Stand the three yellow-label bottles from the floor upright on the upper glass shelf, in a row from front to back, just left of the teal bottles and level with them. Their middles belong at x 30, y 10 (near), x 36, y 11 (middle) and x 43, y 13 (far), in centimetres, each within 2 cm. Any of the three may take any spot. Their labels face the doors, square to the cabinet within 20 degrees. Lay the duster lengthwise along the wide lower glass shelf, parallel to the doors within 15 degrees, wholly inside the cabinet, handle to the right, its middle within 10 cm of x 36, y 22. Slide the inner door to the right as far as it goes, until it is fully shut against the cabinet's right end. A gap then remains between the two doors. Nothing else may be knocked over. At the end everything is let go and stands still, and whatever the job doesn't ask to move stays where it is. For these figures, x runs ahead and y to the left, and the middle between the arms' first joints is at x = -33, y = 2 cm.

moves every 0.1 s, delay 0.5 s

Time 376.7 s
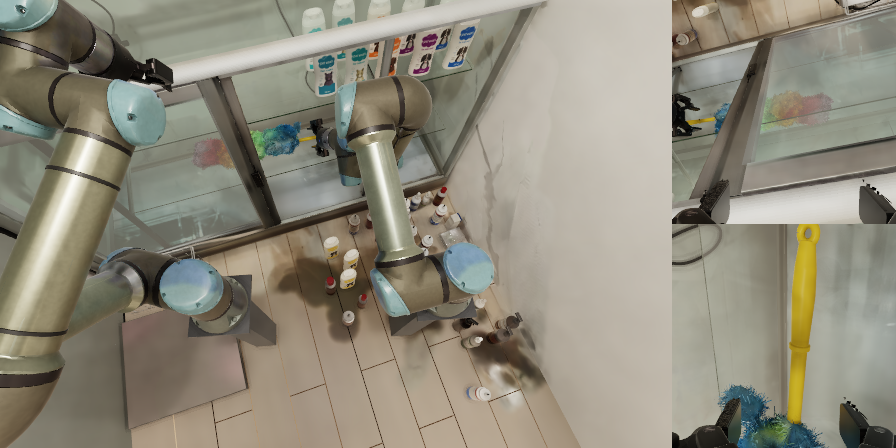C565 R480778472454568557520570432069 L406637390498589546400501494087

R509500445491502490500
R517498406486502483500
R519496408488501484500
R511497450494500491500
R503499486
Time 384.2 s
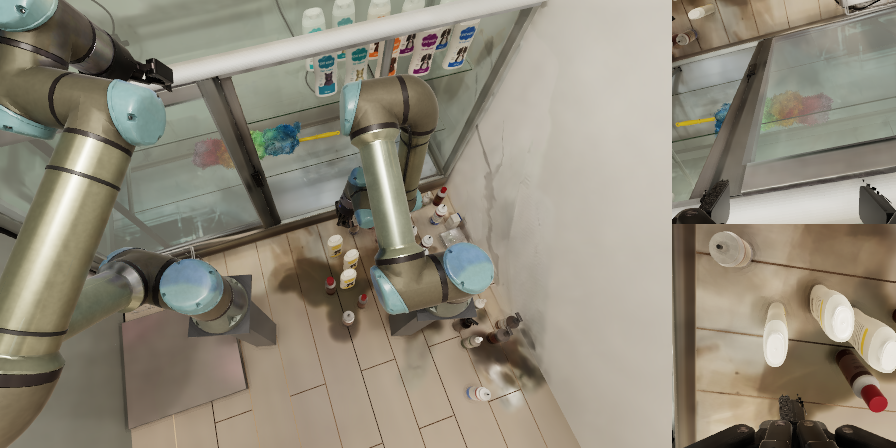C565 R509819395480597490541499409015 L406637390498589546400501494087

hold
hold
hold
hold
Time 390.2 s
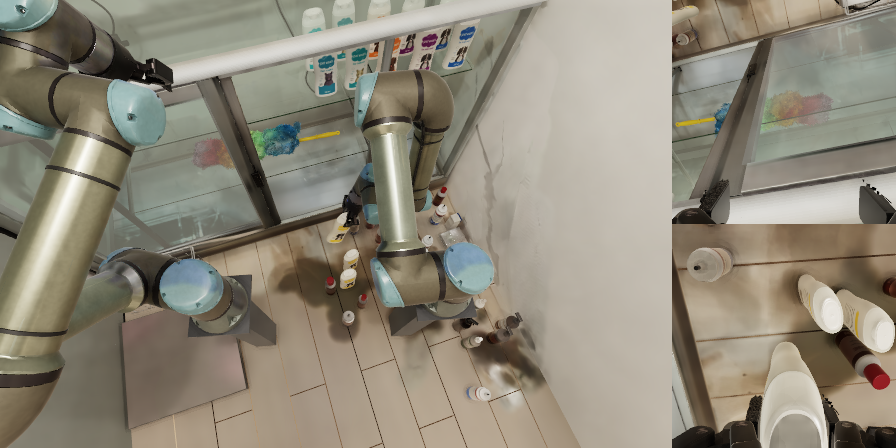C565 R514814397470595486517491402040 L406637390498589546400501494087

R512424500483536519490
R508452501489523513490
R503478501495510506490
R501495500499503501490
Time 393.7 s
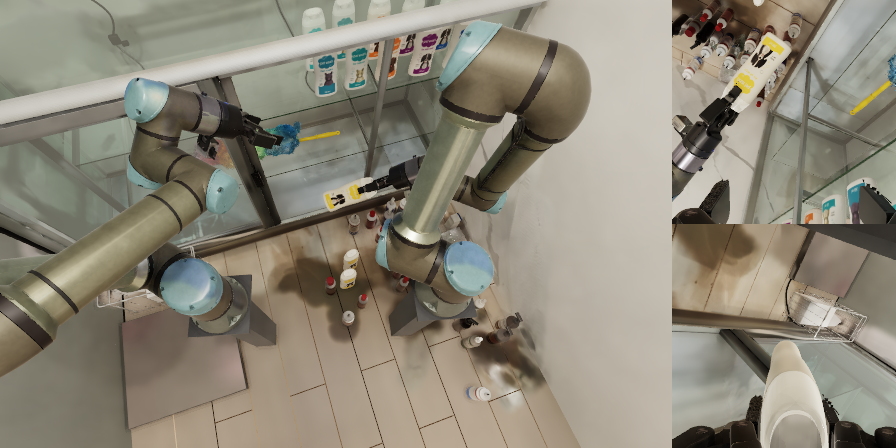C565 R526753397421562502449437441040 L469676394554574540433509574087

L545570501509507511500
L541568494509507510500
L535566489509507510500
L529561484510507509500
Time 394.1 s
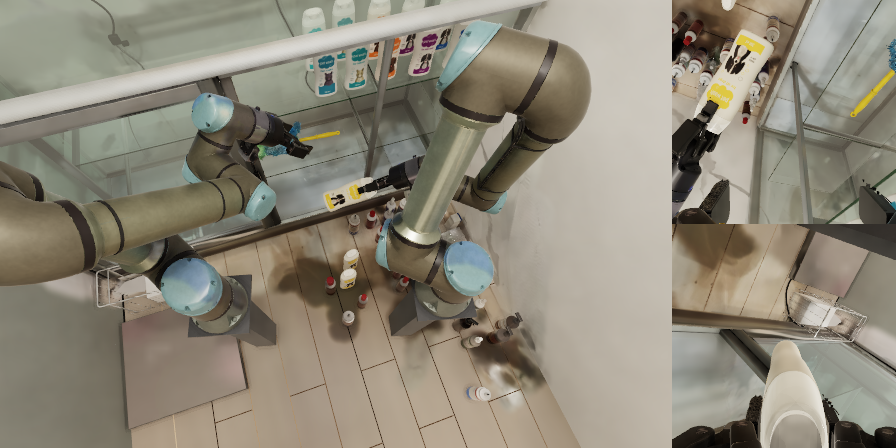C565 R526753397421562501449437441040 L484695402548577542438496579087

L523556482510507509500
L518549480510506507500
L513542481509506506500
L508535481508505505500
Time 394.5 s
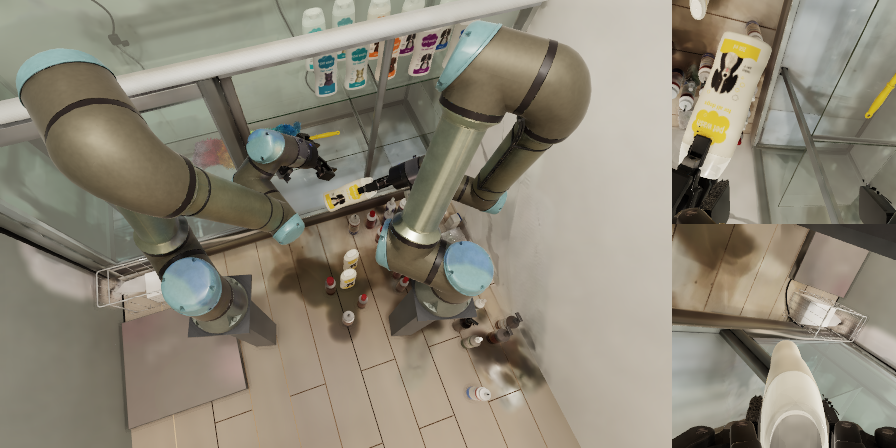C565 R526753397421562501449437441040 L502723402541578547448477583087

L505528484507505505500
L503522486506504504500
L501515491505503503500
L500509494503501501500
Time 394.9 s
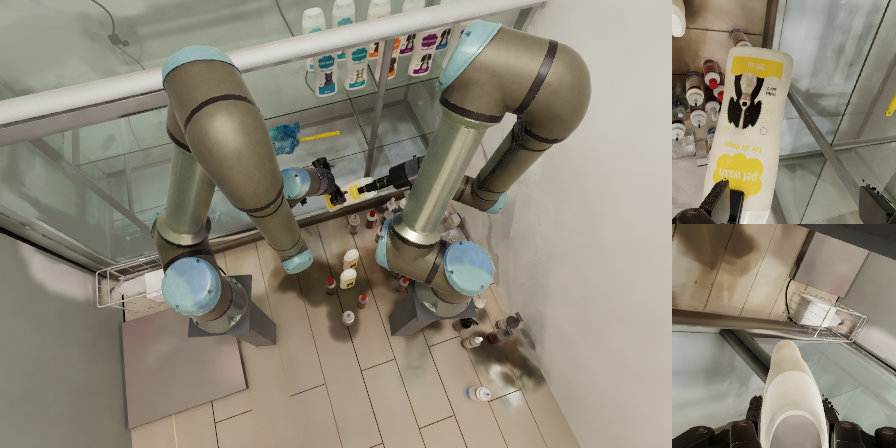C565 R526753397421562501449437441040 L509742395537576554458462582087

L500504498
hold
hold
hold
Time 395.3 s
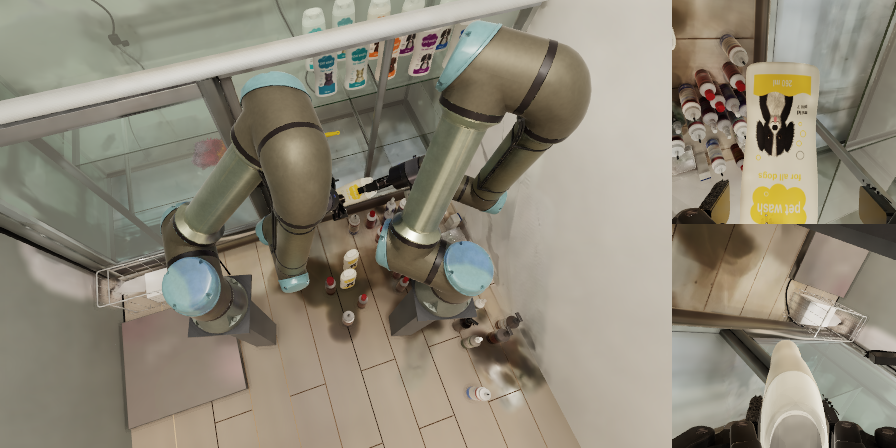C565 R526753397421562502449437441040 L511750390536574557464455581087

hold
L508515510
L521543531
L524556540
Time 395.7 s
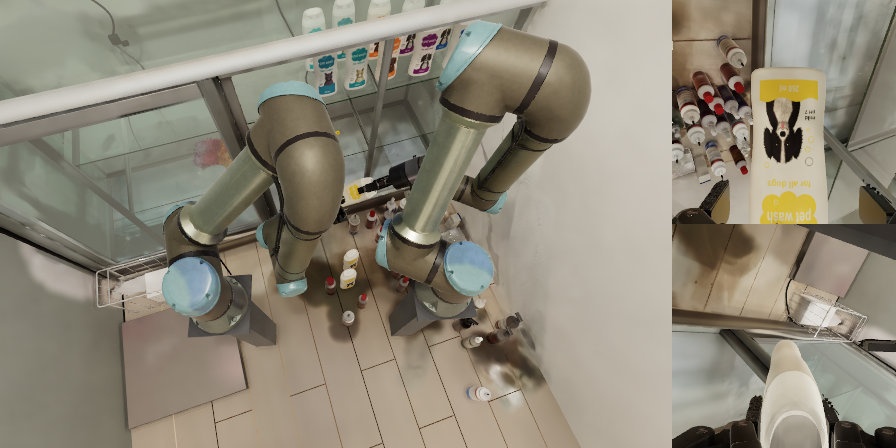C565 R526753397421562502449437441040 L511751389536573558464453581087

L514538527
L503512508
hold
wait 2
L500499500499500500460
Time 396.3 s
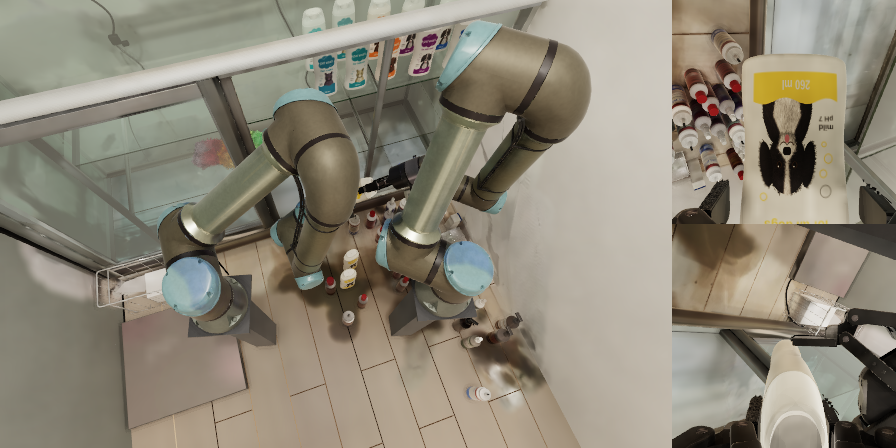C565 R526753397421562501449437441040 L517765399536573558464453581087

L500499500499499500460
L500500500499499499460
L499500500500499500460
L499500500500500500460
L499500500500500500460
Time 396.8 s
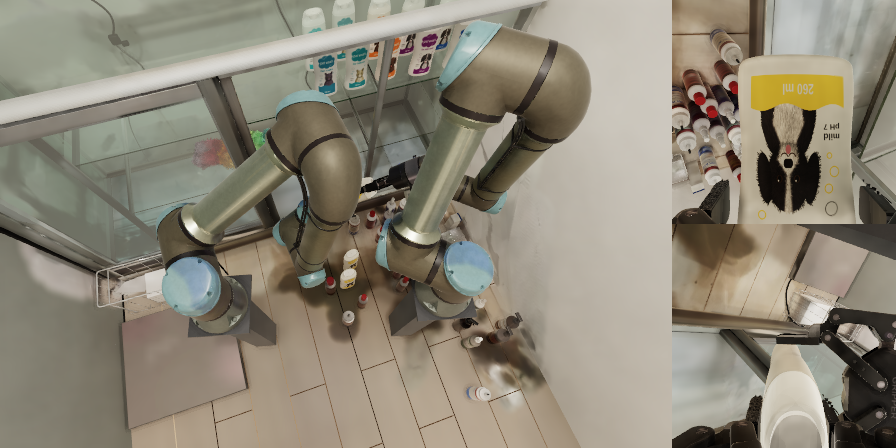C565 R526753397421562501449437441040 L517766400536573558464453581087

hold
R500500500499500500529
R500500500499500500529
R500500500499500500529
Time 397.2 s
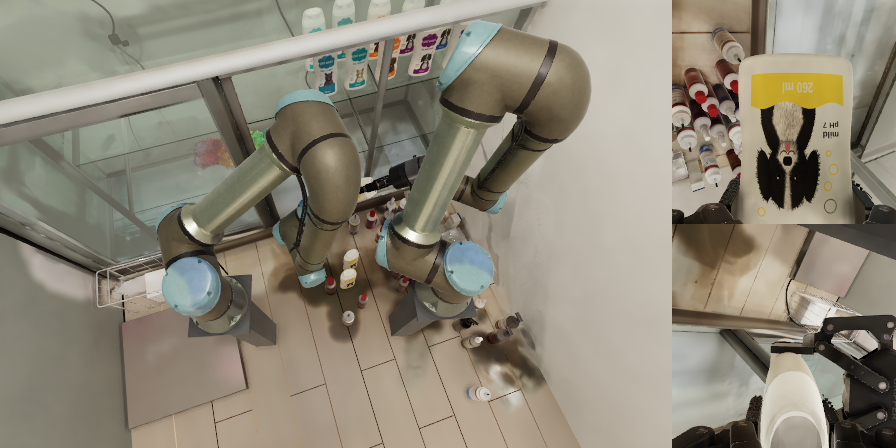C565 R526753397421562502449437441040 L517766400536573558464454581071

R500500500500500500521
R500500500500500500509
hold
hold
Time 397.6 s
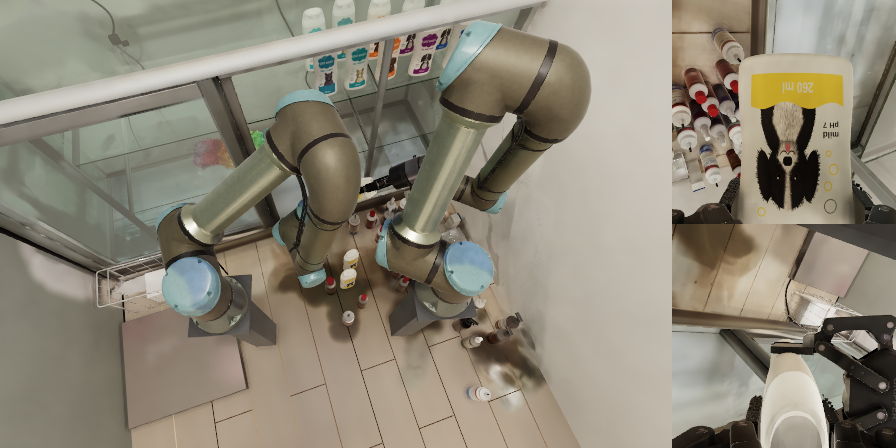C565 R526753397421562501449436442048 L517766400536573558463454581070

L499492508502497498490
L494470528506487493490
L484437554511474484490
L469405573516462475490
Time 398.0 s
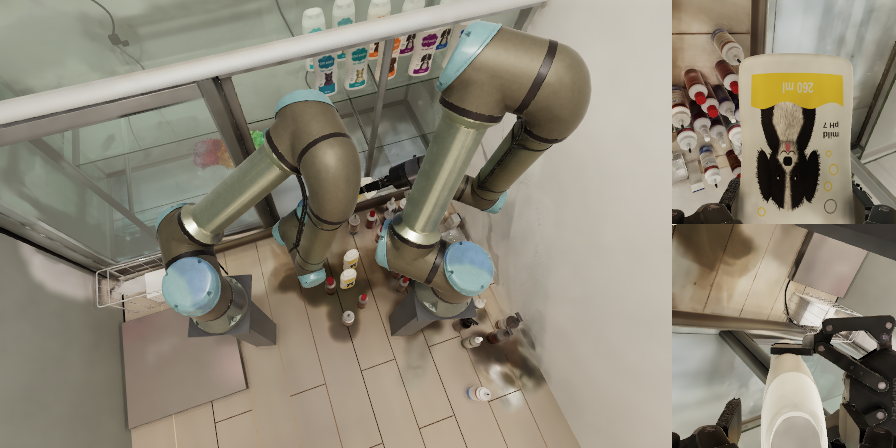C565 R526753397421562501449436442069 L517766400536573558463454581070

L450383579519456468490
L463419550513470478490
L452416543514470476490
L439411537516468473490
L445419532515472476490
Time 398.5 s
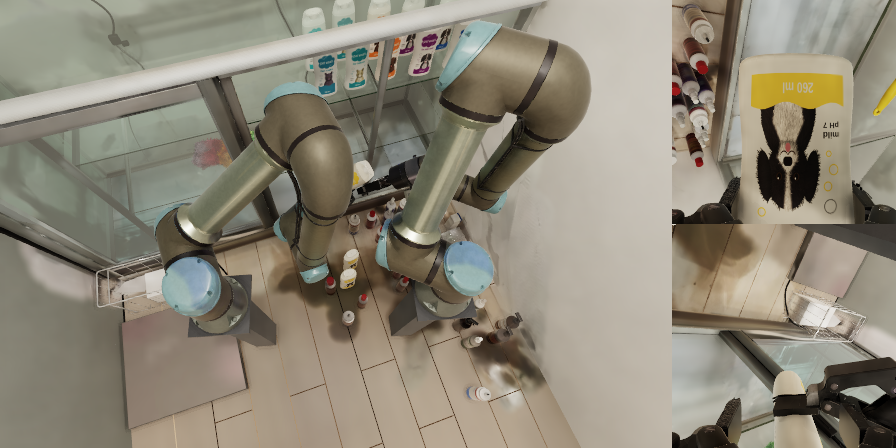C565 R526753397421562501449436442069 L513752412531563571443453567070

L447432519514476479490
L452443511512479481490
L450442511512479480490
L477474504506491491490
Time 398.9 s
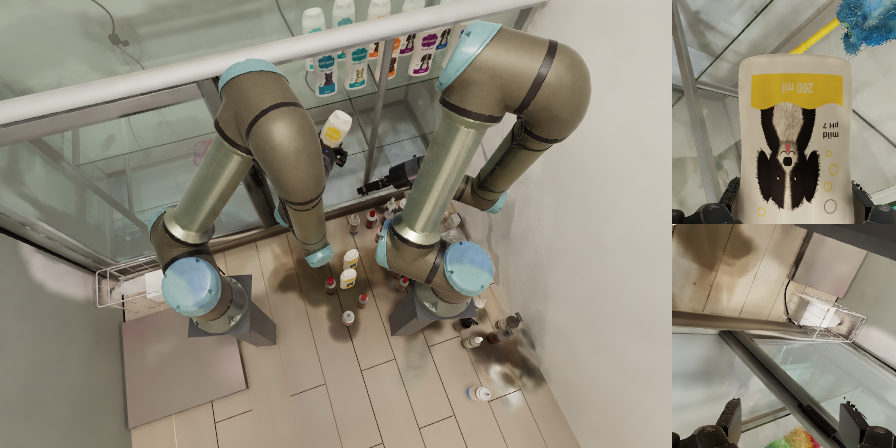C565 R526753397421562501449436442069 L492713434507536593405473518070

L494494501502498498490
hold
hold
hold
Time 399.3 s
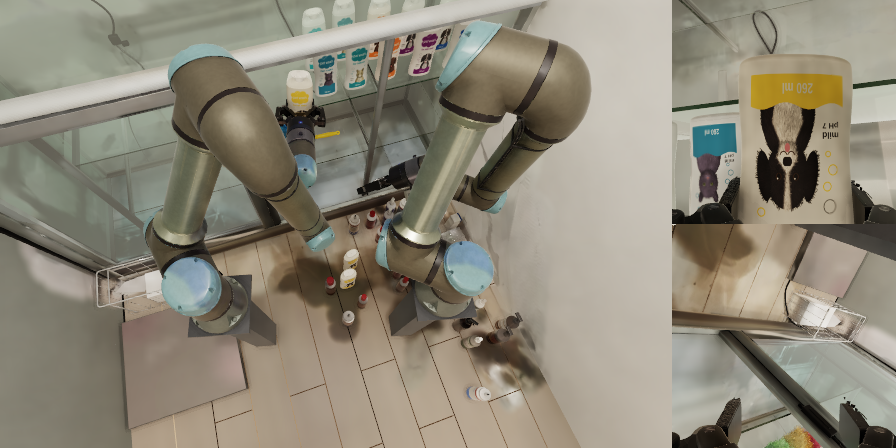C565 R526753397421562501449436442069 L473690440487520597401498487070

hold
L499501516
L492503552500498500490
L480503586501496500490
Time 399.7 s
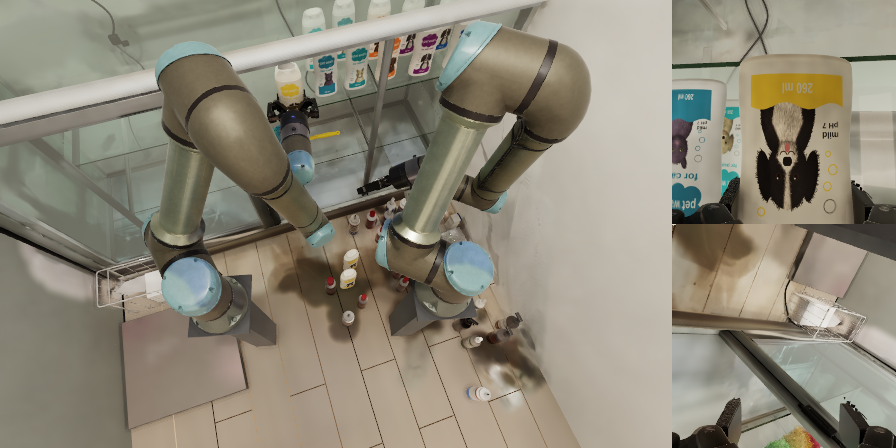C565 R526753397421562501449436442069 L472689440485519597401500485070

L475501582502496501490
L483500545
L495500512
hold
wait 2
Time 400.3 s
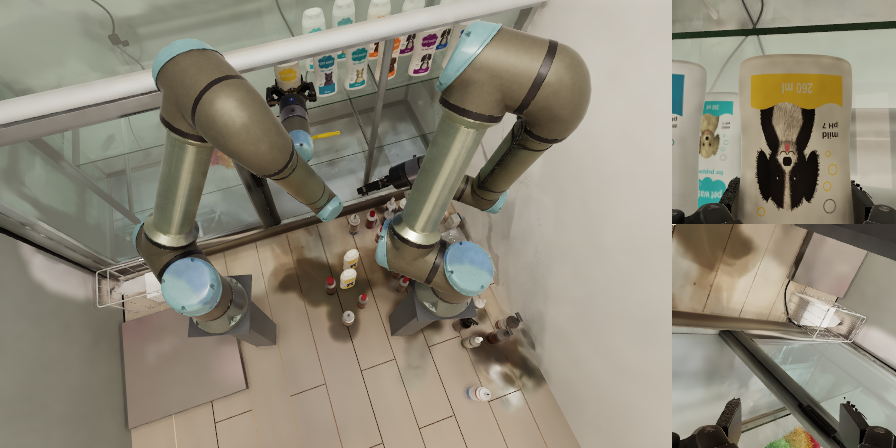C565 R526753397421562501449436442069 L467689459483518597402500482070

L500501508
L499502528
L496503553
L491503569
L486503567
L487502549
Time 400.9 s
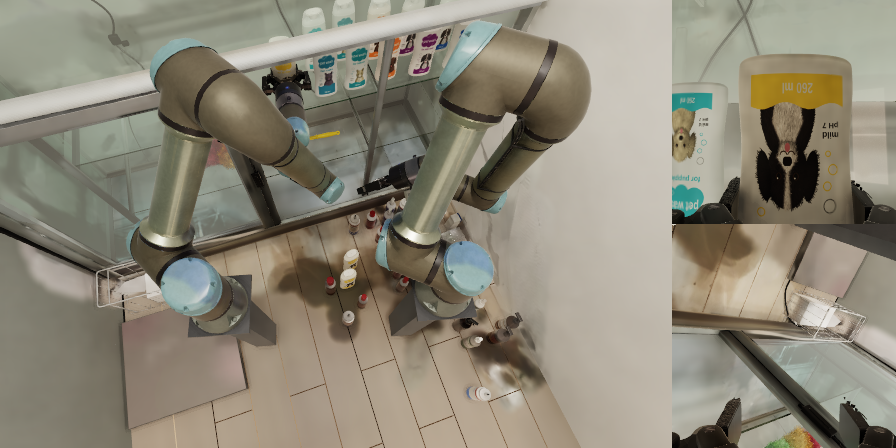C565 R526753397421562501449436442069 L465689467481517597402500481070

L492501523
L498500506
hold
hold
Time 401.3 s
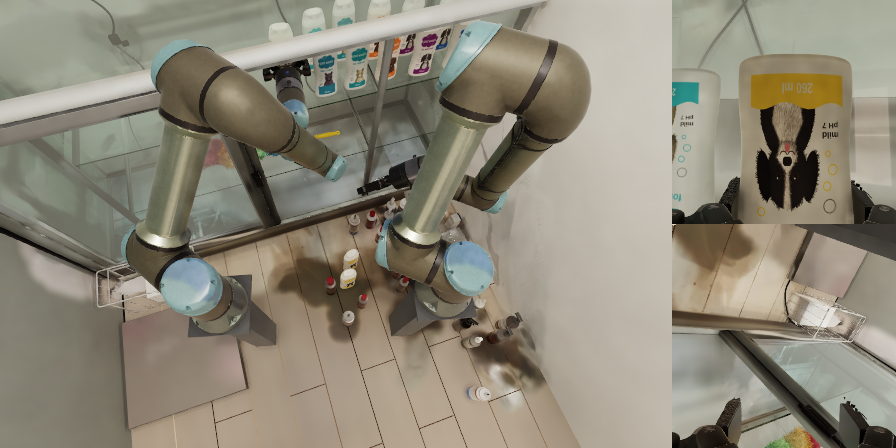C565 R526753397421562501449436442069 L462690488482517597402500481070

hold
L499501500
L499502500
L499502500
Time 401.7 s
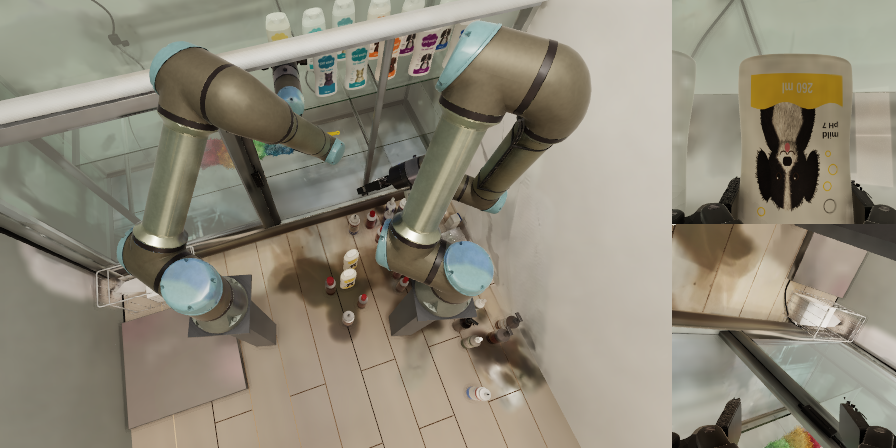C565 R526753397421562501449436442069 L460691494482517597402500481070

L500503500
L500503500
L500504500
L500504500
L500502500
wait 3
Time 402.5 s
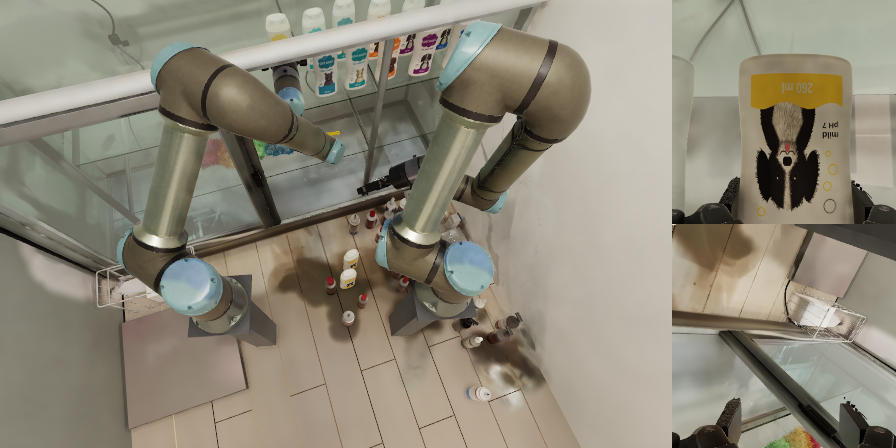C565 R526753397421562501449436442069 L460692494481517597402500481070

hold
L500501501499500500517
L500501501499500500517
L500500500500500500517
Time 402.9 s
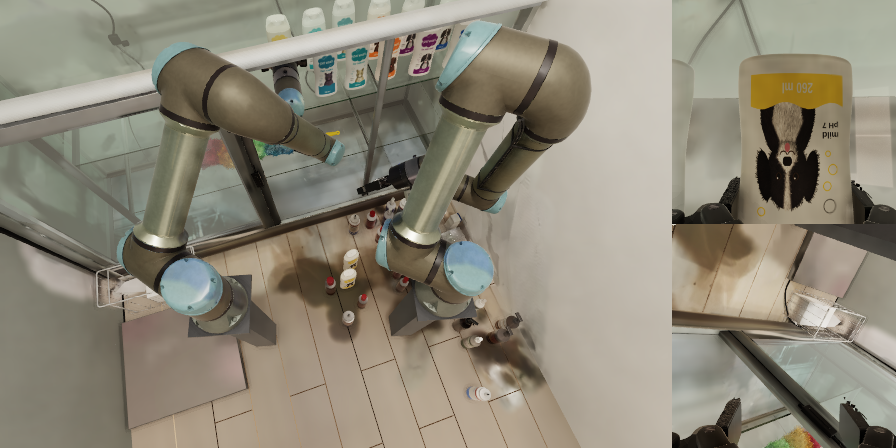C565 R526753397421562501449436442069 L460692494481517597402500481070

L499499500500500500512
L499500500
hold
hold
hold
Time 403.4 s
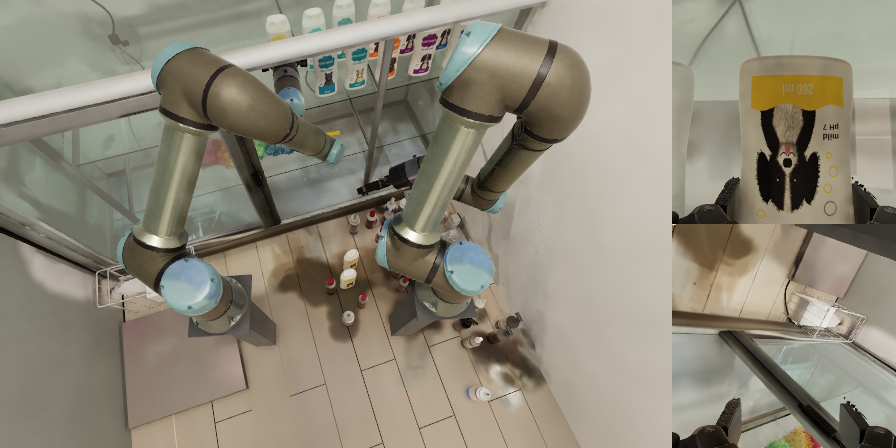C565 R526753397421562501449436442069 L460692494482518597402499481081

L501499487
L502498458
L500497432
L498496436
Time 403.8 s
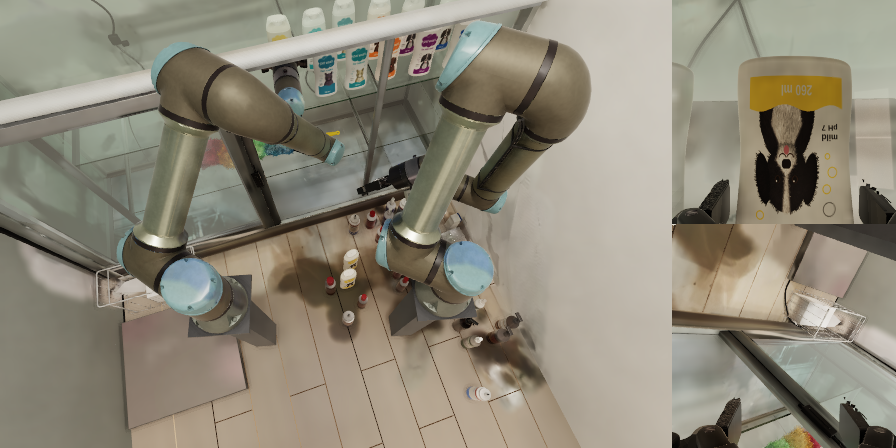C565 R526753397421562501449436442069 L460692494481518597402499481087

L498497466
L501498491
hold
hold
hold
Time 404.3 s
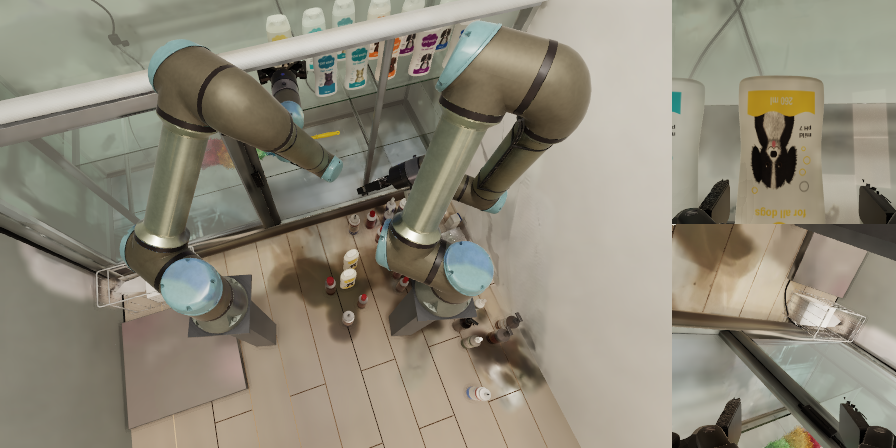C565 R526753397421562501449436442069 L460692478481518597402499481087

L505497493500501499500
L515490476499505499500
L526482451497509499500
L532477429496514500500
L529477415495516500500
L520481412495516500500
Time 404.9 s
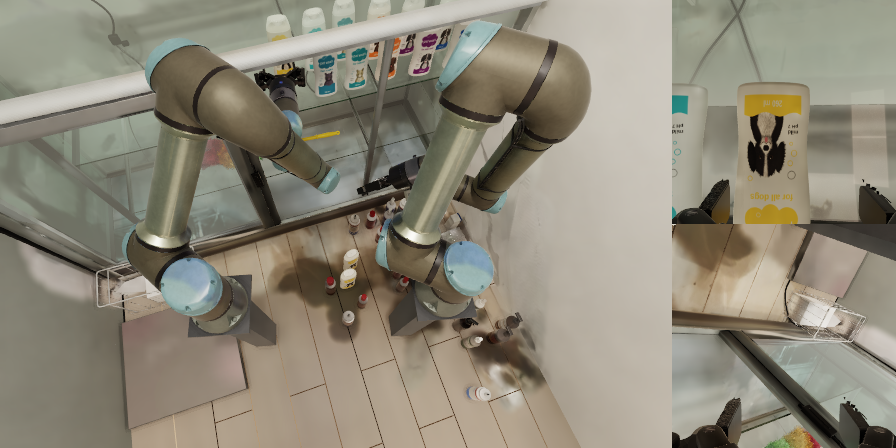C565 R526753397421562501449436442069 L460691473482518597402499481087

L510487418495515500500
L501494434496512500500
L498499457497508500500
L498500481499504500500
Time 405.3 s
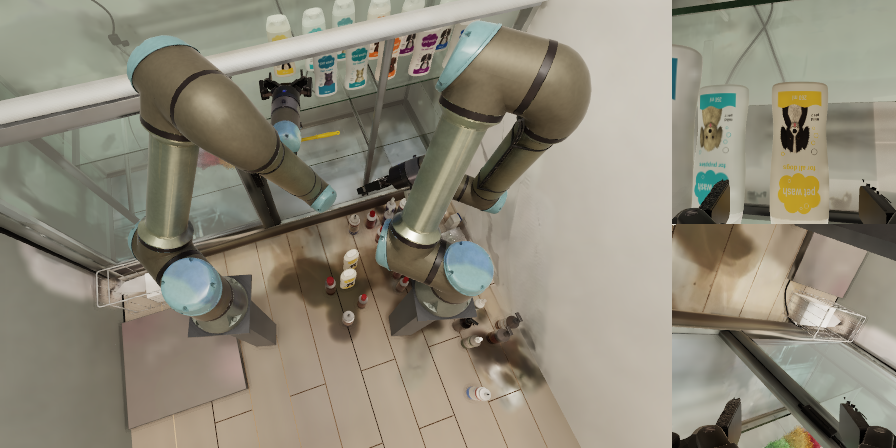C565 R526753397421562501449436442069 L470684450496522597400500496087

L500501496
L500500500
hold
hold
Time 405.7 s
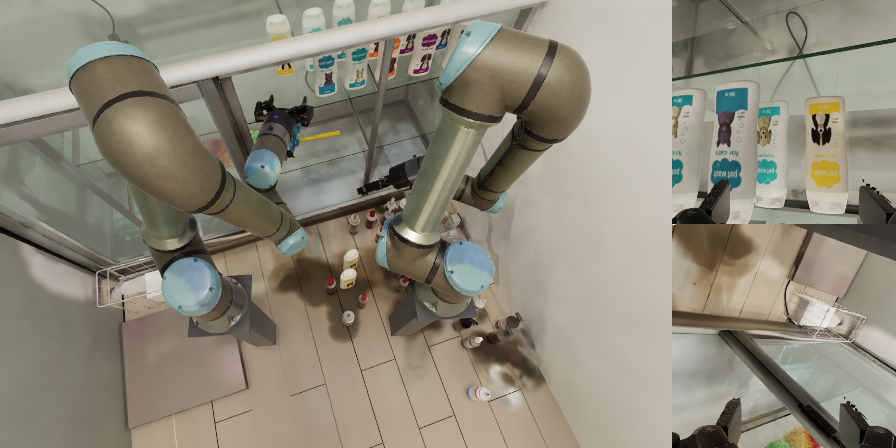C565 R526753397421562501449436442069 L472680427511527596401500511087

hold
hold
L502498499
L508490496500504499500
